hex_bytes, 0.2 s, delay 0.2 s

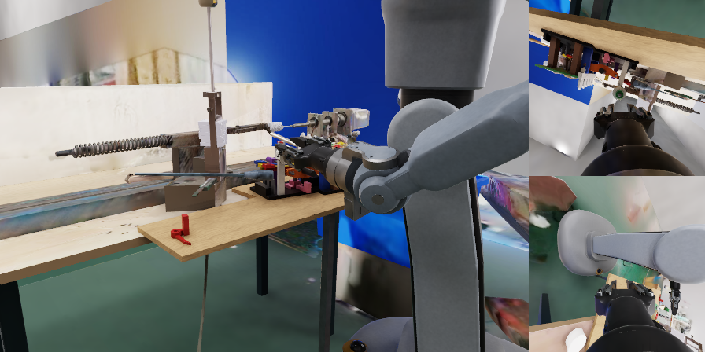R 378 245 1077, -33 71 -63, -32 -71 -63, 29. L 46 152 898, -51 -9 86, -84 27 -47, 40. Camera 307, 0 25 97, 100 0 0

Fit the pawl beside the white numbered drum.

800800800800800800BB97F77FB7C78097F87FA9DC
